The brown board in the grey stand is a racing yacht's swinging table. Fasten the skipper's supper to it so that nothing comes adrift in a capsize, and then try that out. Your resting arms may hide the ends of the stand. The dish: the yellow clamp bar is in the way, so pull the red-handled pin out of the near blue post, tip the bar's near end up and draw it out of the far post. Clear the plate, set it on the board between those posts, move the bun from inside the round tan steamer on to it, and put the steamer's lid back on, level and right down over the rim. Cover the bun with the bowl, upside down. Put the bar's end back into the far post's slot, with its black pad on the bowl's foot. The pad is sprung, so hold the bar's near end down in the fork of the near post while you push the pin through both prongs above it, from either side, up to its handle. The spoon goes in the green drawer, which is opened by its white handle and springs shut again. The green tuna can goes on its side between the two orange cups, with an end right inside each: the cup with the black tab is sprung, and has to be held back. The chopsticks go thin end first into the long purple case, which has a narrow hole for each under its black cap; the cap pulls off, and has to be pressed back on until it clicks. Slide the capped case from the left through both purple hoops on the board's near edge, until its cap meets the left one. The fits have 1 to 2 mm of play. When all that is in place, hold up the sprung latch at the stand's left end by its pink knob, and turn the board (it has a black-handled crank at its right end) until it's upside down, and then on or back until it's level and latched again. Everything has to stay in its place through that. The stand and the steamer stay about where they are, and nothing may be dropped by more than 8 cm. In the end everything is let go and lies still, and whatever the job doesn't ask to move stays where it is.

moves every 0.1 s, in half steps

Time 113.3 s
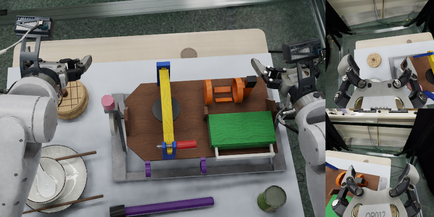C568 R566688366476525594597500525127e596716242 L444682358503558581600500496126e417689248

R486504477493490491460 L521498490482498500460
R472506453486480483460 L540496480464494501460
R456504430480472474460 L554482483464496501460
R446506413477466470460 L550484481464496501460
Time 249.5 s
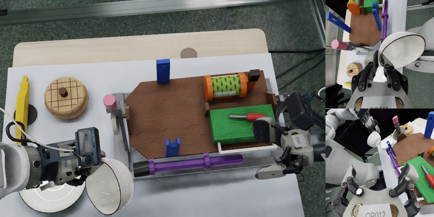C568 R539680303403524496510555583125e648655241 L472693302573563526517520403005e386635220

R474470502454490494500 L591438494524510456496
R472470499454490494500 L590444500524512456496
R474472500456490494500 L592452506522516456496
R476474500458492494500e477514550 L593456511522520456496
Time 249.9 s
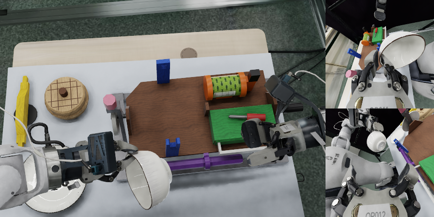C568 R533675303405525481509580559125e644655252 L491680303592530527516532407005e387636228

R482480502470494495500e483516535 L591462520522520456496
R488486501480496498500 L590466526522520456496
R496494500490498499500 L584470528522520460496e541554604
L580468525522520462496e549562595
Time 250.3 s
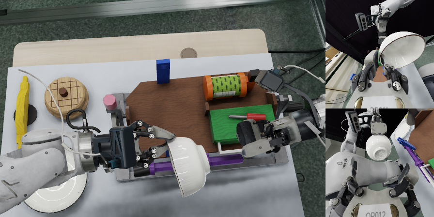C568 R531673303406524476509587549125e642657257 L508673307599500516514542410005e393642247

L558472523515512469496
L539486516510508481496
L515494509505504490496
L504496504
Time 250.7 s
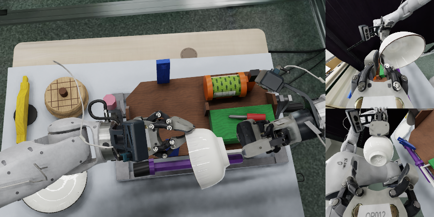C568 R531673303406523476509587549125e642657257 L517669310598484508515547413005e400648258

L498496502
hold
hold
R479508492500504502500
R457516484498508502500
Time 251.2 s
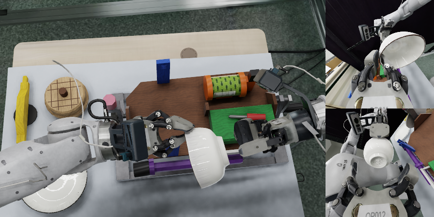C568 R529673303405522479509587549125e642657257 L516669310598483508515547413005e400648258

R448520475
R450516477
R452514481
R453514484
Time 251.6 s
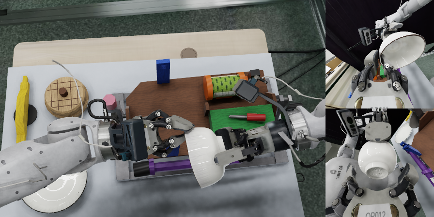C568 R519676300405522480510587548125e640659261 L516669310598483508515547413005e400648257

R465512487
R477508488
R483508492
R485506493
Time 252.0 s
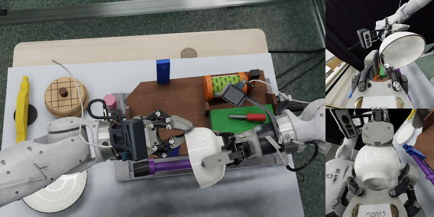C568 R514677299405522479510587548125e638659263 L516669310598483508515547413005e400648257

R491506493
R496504496
R498504496
R498502496
R498502496
R498502498
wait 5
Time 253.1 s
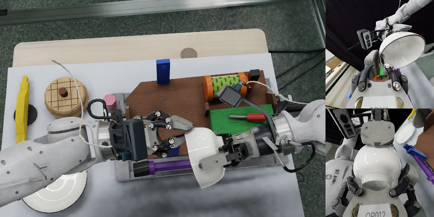C568 R513677298405522479510587548125e637660264 L516669310598483508515547413005e400648257

R500502498500500500460
R500502498500500500460
R500502500500500500460
R500502500500500500460
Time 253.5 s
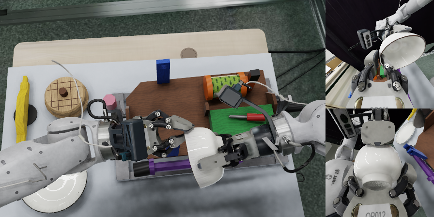C568 R513677298405522479510587548119e637660264 L516669310598483508515547413005e400648257

R500502500500500500460
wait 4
L500500500500500500516
L500500500500500500516
L500502500500500500512
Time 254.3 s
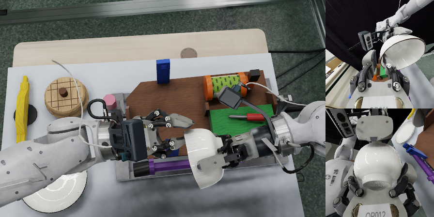C568 R513678298405523479510587548119e637660264 L516668310598483508515547413018e400648257

R500496500
R500496500
R500496500 L500504502
R500496500 L500504502
R500496500 L474508500
L448512497
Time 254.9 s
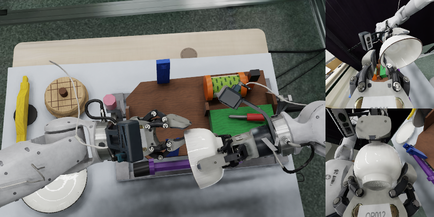C568 R513678298405522479510587548119e637660264 L513668310598482507515547413019e398648256

L422536497505498513500
L412552492512500523500
R509514511503504486490 L402560491515500530500
R518528522509506473490 L398566491519500534500
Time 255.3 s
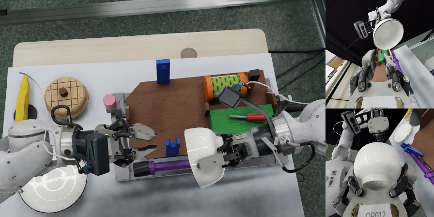C568 R514680300406529481517585549119e637659264 L496679306600498504504557418019e393644246

R527542533516506461490 L396570490521500534500
R533552539518508453490 L397568488519502534500
R534552541517510451490 L397566488519502534500
R534552541517508451490 L396566490521500534500
